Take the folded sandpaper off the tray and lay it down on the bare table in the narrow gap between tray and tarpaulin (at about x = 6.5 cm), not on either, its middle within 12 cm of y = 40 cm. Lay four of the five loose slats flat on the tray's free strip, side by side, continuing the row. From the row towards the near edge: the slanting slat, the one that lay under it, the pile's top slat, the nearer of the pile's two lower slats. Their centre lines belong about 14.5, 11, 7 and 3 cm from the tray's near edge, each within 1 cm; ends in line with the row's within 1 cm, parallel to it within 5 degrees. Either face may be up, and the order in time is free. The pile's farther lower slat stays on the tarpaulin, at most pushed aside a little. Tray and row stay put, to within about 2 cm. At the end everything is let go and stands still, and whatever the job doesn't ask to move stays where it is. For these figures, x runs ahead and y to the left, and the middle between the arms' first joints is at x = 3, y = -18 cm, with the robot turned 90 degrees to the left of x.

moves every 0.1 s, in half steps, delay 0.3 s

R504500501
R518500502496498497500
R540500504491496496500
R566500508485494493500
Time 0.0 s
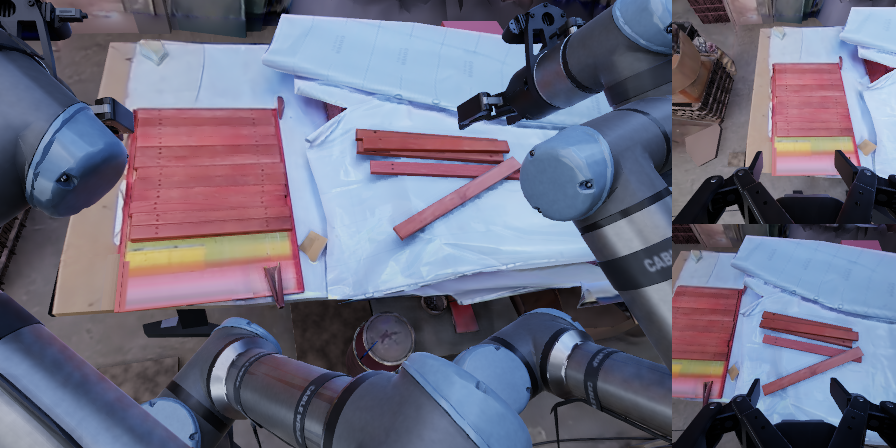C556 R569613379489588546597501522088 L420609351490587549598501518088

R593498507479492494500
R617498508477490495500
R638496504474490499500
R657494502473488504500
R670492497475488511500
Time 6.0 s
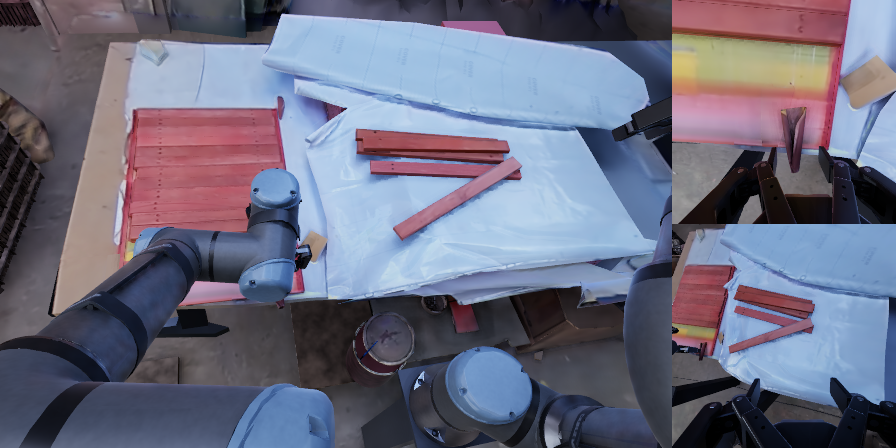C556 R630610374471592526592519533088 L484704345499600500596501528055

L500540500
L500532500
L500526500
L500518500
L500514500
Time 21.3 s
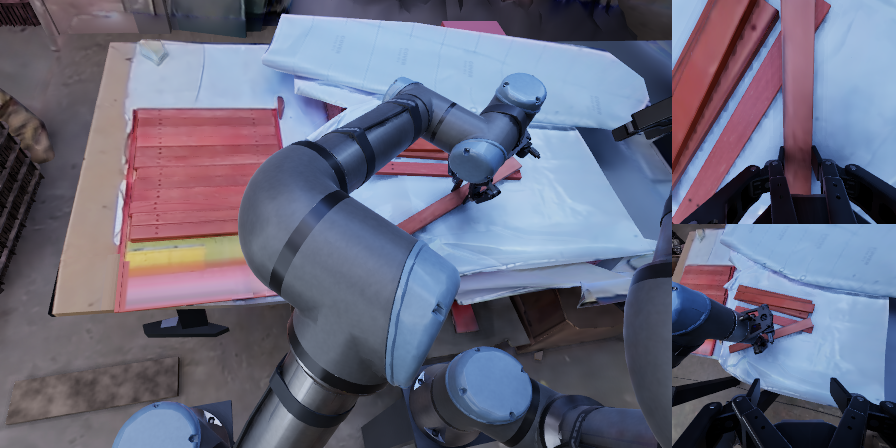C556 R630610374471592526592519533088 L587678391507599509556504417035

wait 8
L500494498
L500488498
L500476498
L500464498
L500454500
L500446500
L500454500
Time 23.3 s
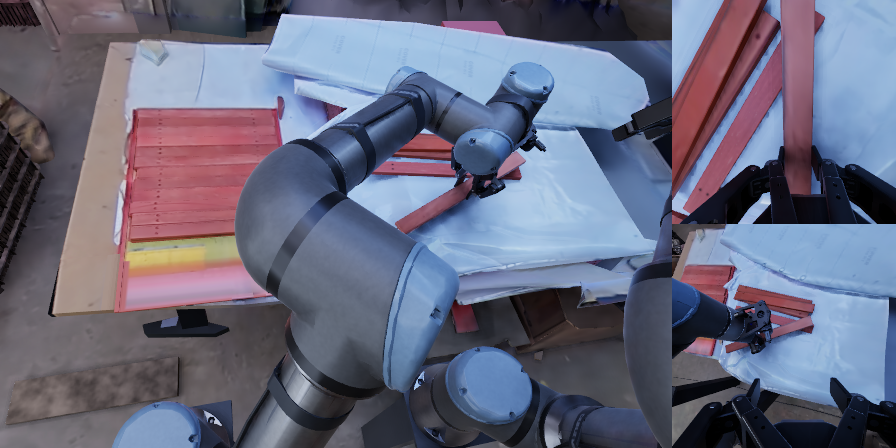C556 R630610374471592526592519533088 L587673391506599509556504417035

L502498500
hold
hold
L500504500
L500504500
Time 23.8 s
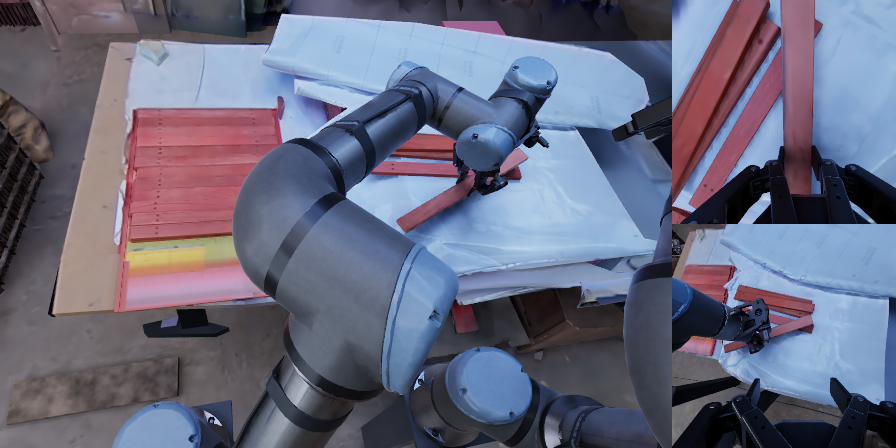C556 R630610374471592526592519533088 L587670391507599509556504417035

L500504500
L500504500
L498504500
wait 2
L491500504
L464498515500502500490
L424496531502506502490
L372492547501508504490
L320486558501512506490
L268486564500516508490
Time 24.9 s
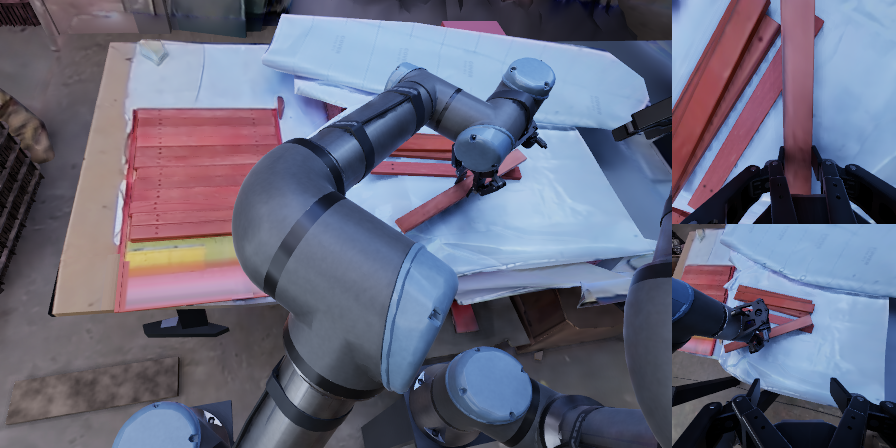C556 R630610374471592526592519533088 L585671391507599509556504417035

L224488561500518510490
L276490545500514508490
L250494531498516508490
L228498512498518510490
L280498505498514508490
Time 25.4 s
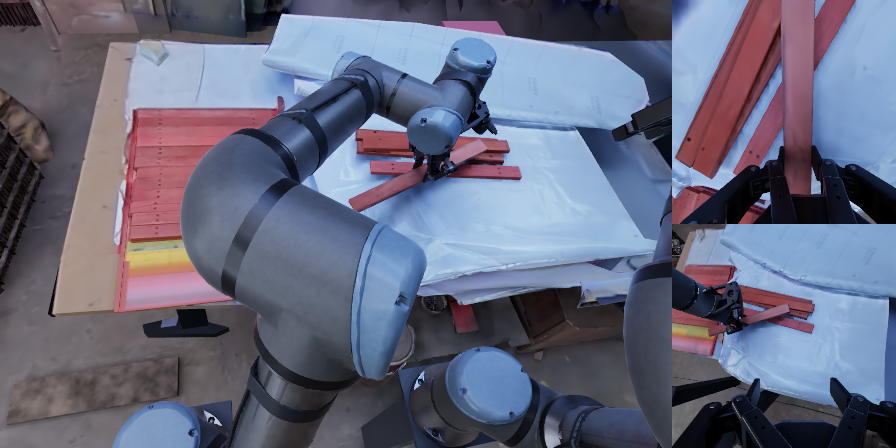C556 R630610374471592526592519533088 L558670400504600508550505414035

L249502488496518507490
L231508466496520507490
L282506467496516507490
L262512446494518507490
L255518422494520507490
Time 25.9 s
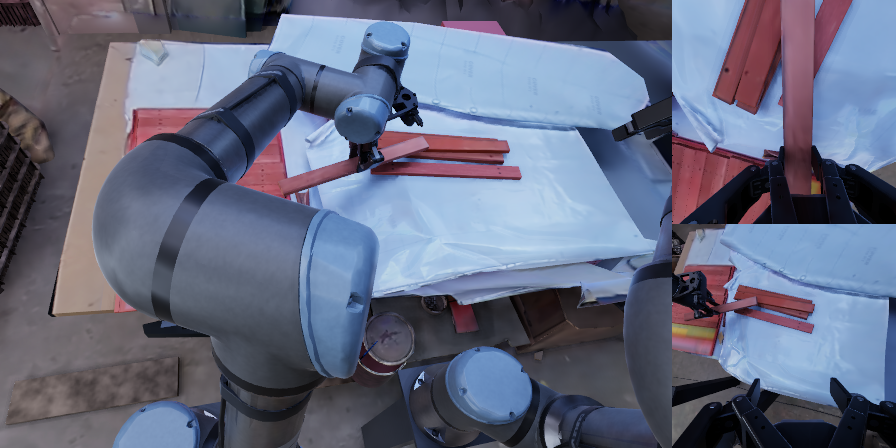C556 R630610374471592526592519533088 L521670402500600507542506410035

L306516433495516505490
L298522413495518505490
L301526397493518505490
L300532381493520505490
L309536370491520502490
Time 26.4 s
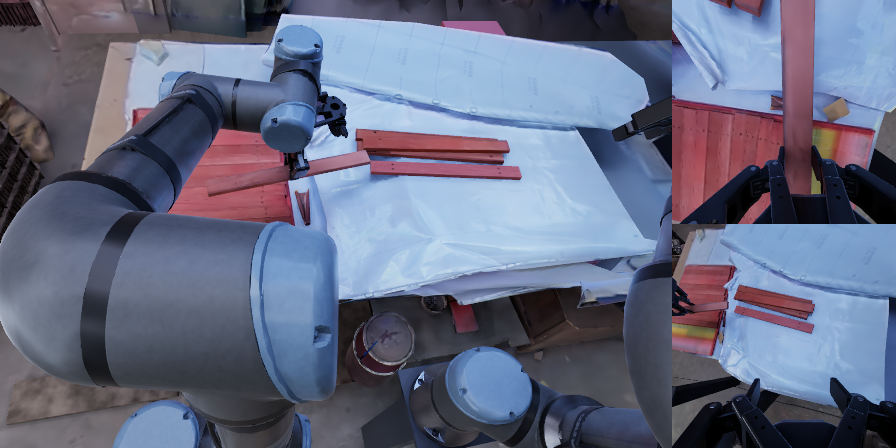C556 R630610374471592526592519533088 L486673394497600504533505406035

L331538369491518502490
L360536379494516501490
L393532398494514501490
L424524423496510501490
L453514451498506502490
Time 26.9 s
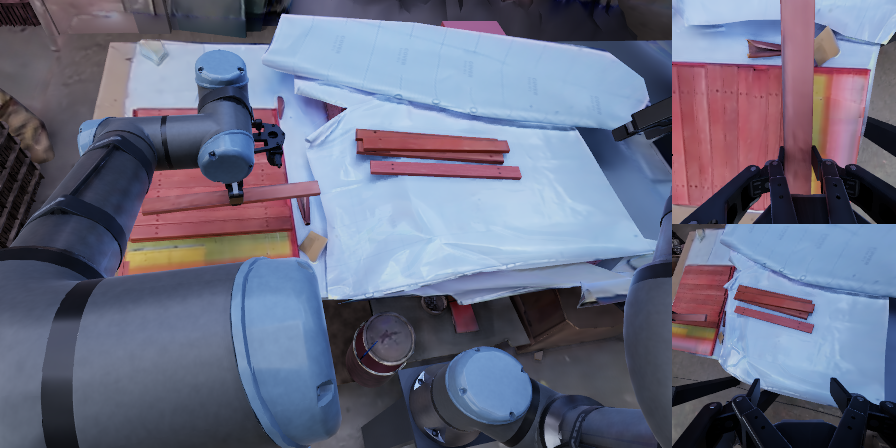C556 R630610374471592526592519533088 L457678377496600500524501403035

L473508472
L487502485
L493500492
L496498497
hold
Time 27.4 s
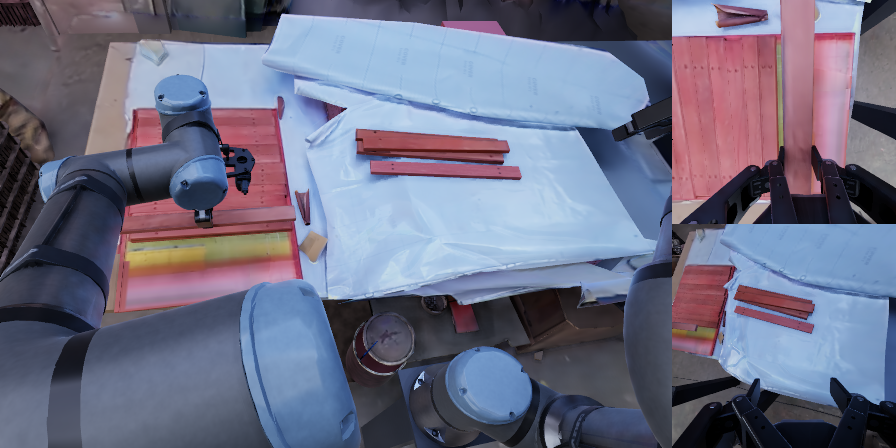C556 R630610374471592526592519533088 L446681366496600498519499402035

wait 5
L500512500
L500524500
L500536502
L500546500
L500550500
L500548500
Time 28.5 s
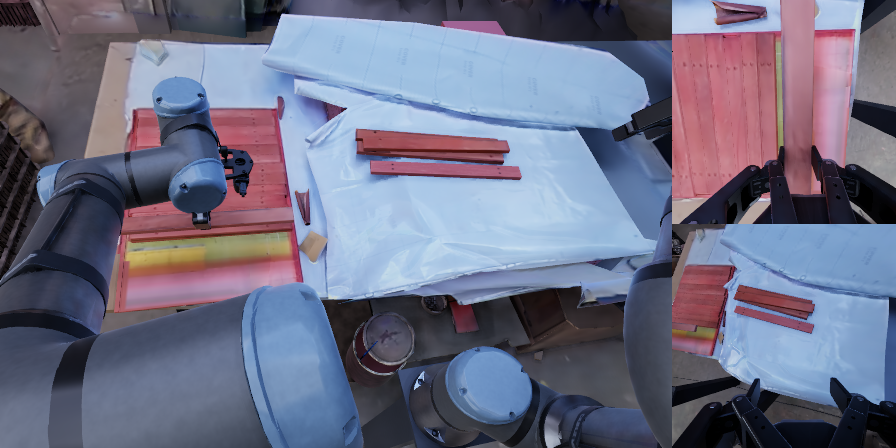C556 R630610374471592526592519533088 L446682366495600499519500402035

L500548500
L500550498
L500550498
L500552498
L500552498
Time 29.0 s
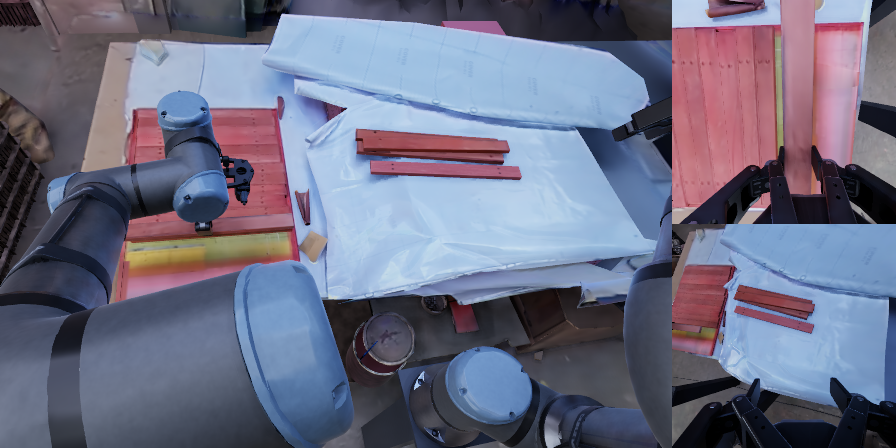C556 R630610374471592526592519533088 L446688366495600499519500402035

L502548500
L502548500
L502550500
L502552498
L502552498
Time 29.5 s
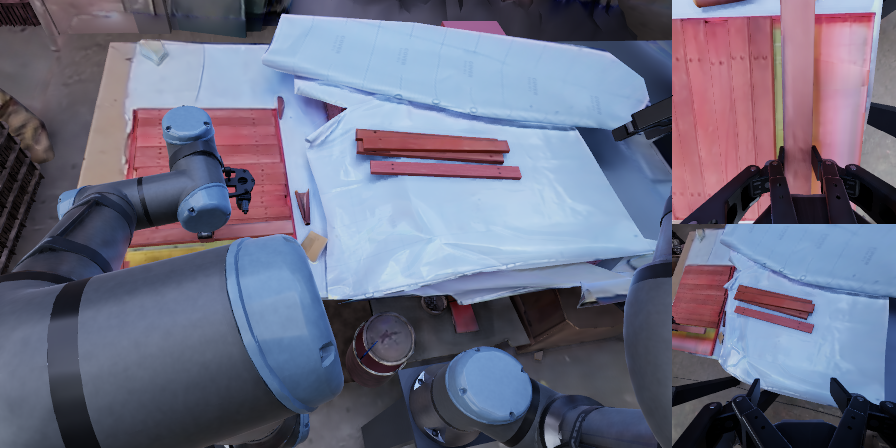C556 R630610374471592526592519533088 L445696366495600499519500402035

L502552498
L502548498
L500546498
L500546498
L500540498
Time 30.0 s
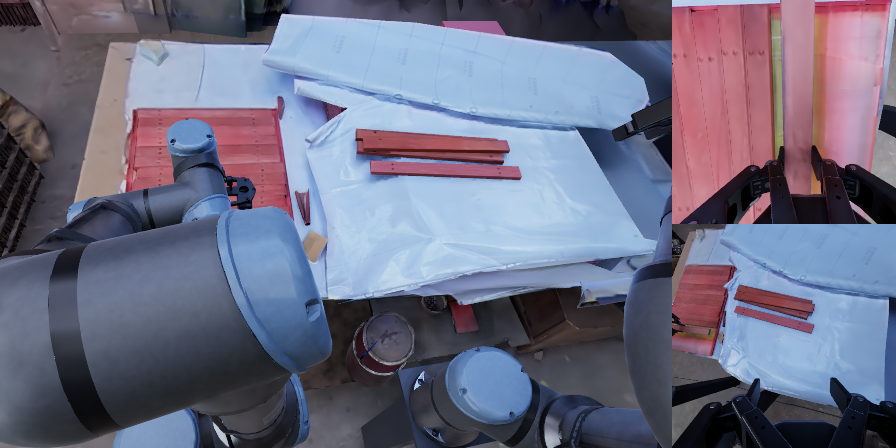C556 R630610374471592526592519533088 L445703366495600499519500402035

L500536498
L500528498
L502522498
L502516498506502501514
L502510498512502502507
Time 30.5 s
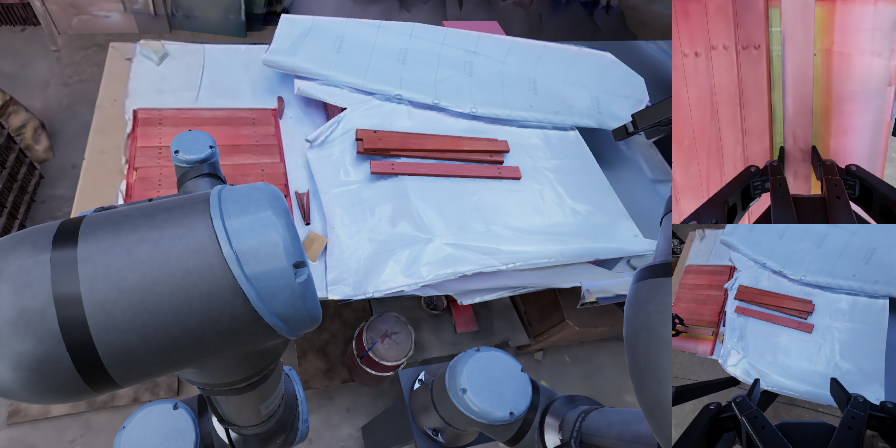C556 R630610374471592526592519533088 L445709366495600499519500402035

L502504500524502503507
L502498502536502505507
L500494508542502507505
L499494514543502507500
L498494520534502505500
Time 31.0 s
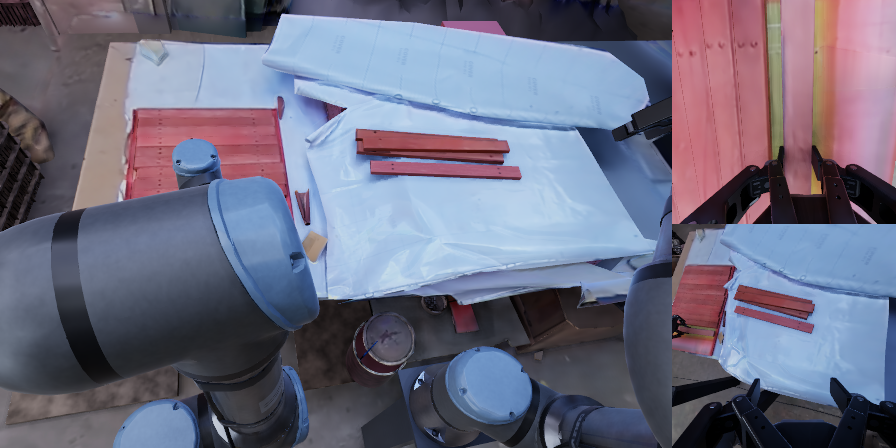C556 R630610374471592526592519533088 L445711366494600503518504402040

L497496524523502505500
L497498524514500503500
L497500522506500501500
L499502514
L500500510
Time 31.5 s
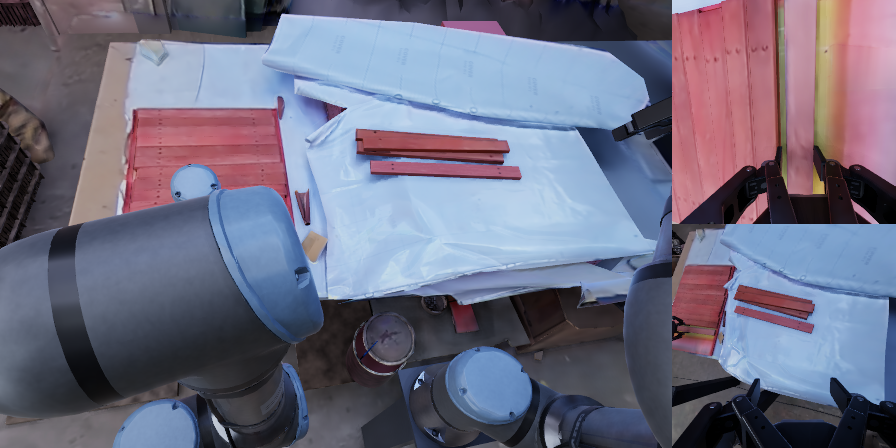C556 R630610374471592526592519533088 L445710368491597522517524404042

L501488506494500499500
L502478502488500498500
L502468500480500496500
L500458500477498495500
L500454498471498494500
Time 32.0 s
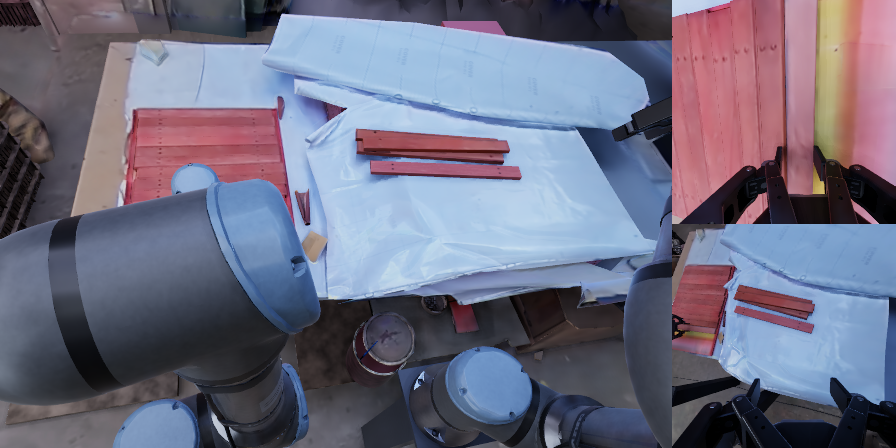C556 R630610374471592526592519533088 L445709371491597523517525405042

L501452496469498493500
L503462496477500495500
L503474496482500496500
L502484498490500498500
L502492498
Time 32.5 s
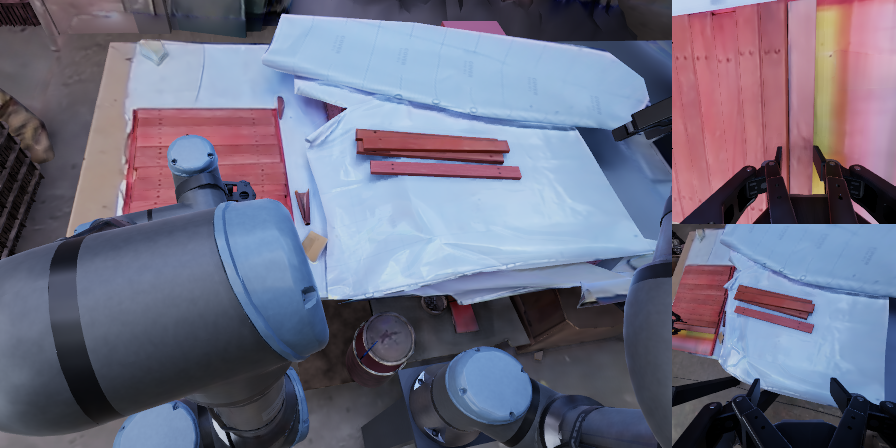C556 R630610374471592526592519533088 L445704371493599511518512402042

hold
hold
hold
hold
hold
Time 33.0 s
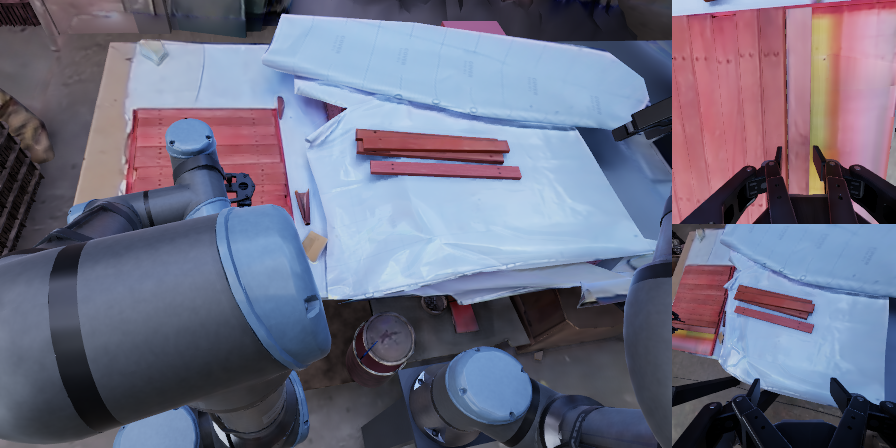C556 R630610374471592526592519533088 L445701370494600505518506402042

hold
L505498507
L517490528502502498500
L538478561
L568462596503504495500
L605448632504506491500
L646432661504510489500
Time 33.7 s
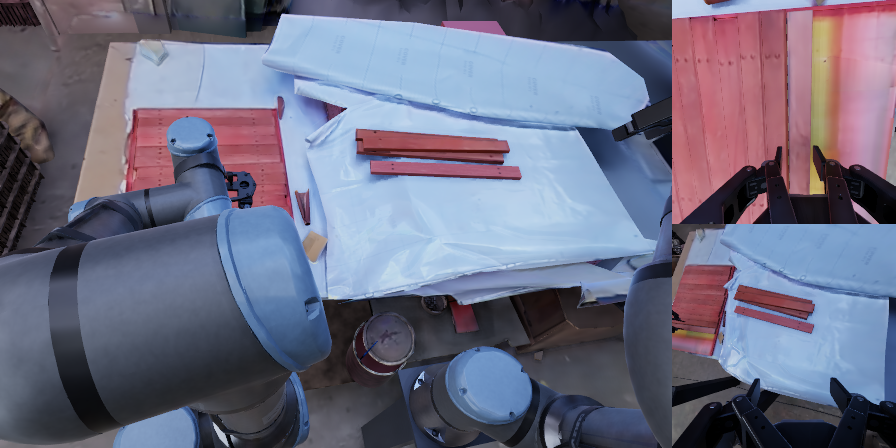C556 R630610374471592526592519533088 L446700371494600506518507402042

L691420681503512486500
L662436642502510488500
L697430643501510486500
L736424639501510486500
L696440607501508488500
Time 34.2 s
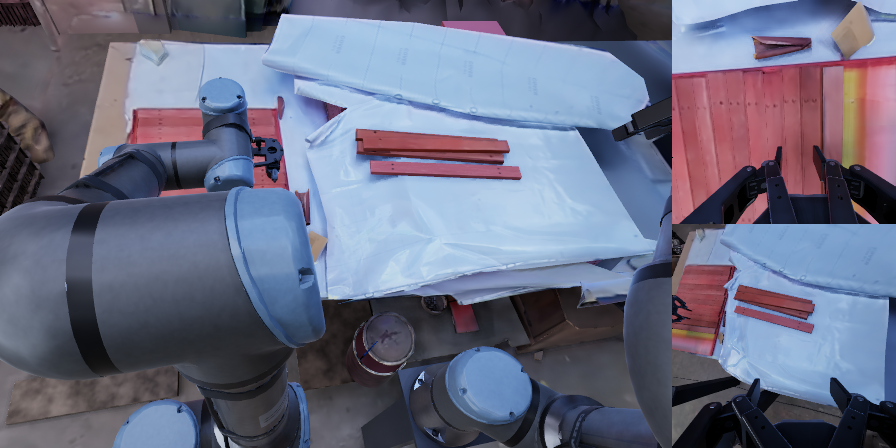C556 R630610374471592526592519533088 L462692391499600508515508401042

L740432603499510487500
L681452571498508489500
L729442566498510489500
L773436555497510487500
L729448540496508489500
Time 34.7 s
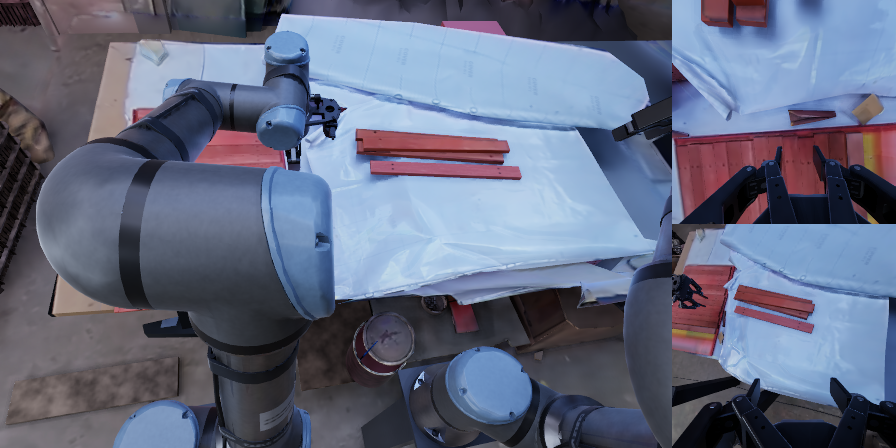C556 R630610374471592526592519533088 L492681411506599509510508401042

L765442525495510487500
L781442504495510487500
L726456496494508491500
L739454479494508491500
L735458463494508491500
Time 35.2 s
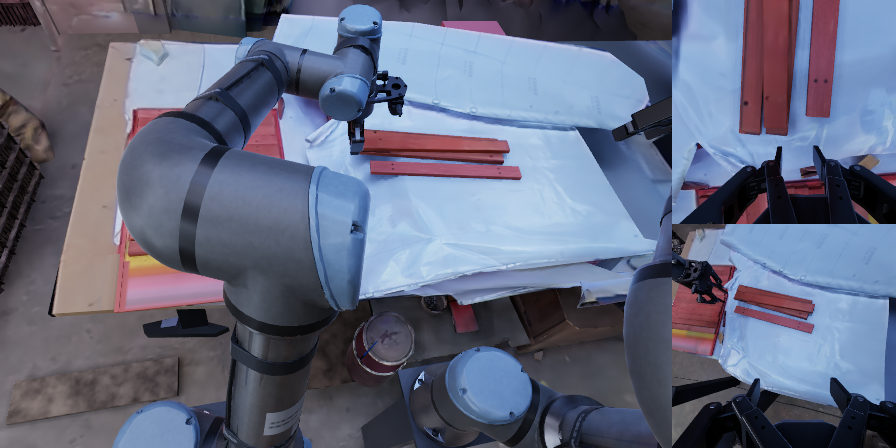C556 R630610374471592526592519533088 L528672419512599507506506400042

L731460452494508491500
L707464449493508492500
L661474454495506495500
L605486467496504497500
L561494480
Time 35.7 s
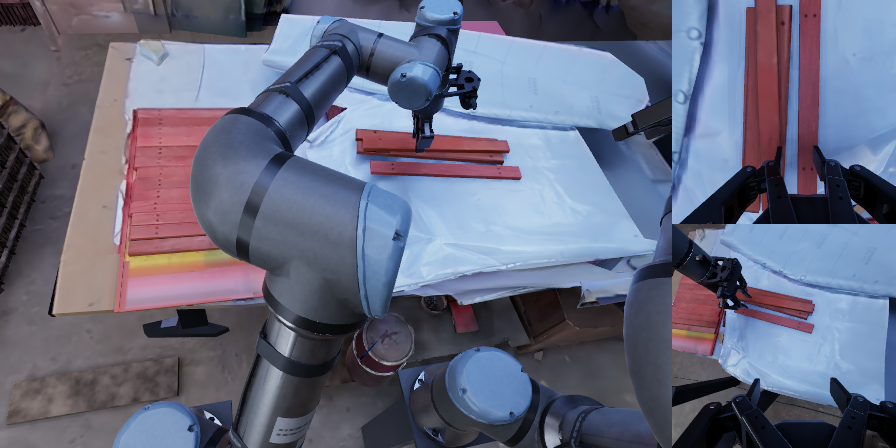C556 R630610374471592526592519533088 L564664416517598504502503400042

L531500488
L515502495
L507504497
L504504499
L502504500
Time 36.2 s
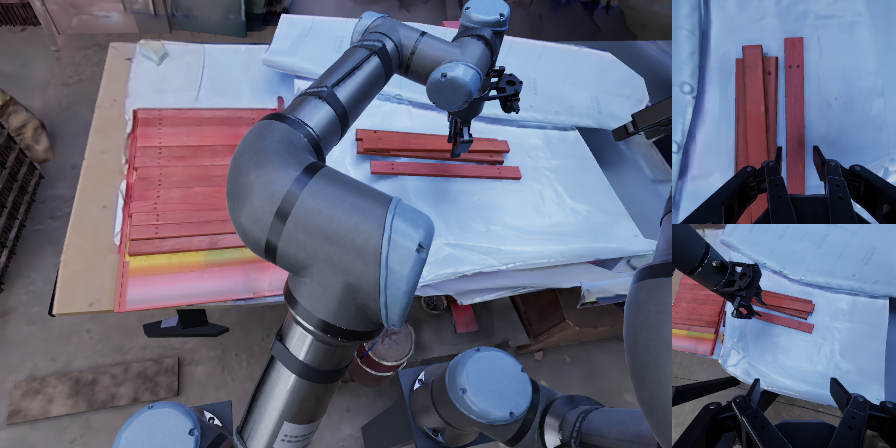C556 R630610374471592526592519533088 L580661411519598502500502400042

hold
hold
hold
hold
hold
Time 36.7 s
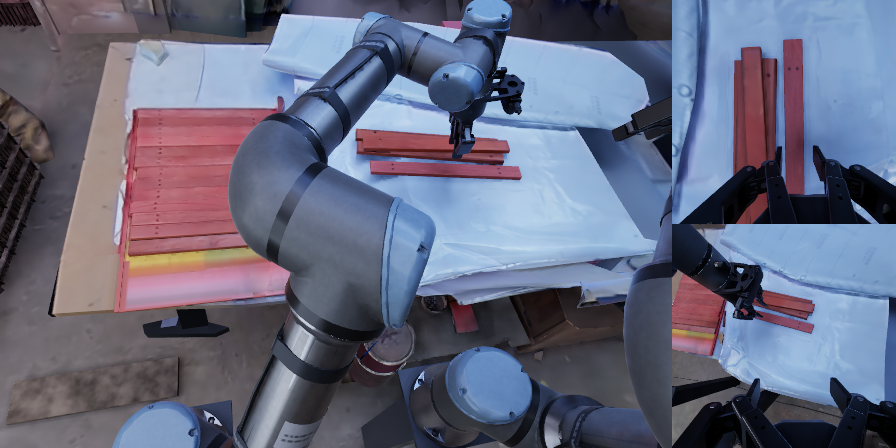C556 R630610374471592526592519533088 L581662411519598502500502400042

hold
L498512500499500504500
L500524500498500508500
L500536502500500510500
L502542500499500514500
L502534500500500510500
L502536500499500512500
L502538500499500512500
L500544500499500514500
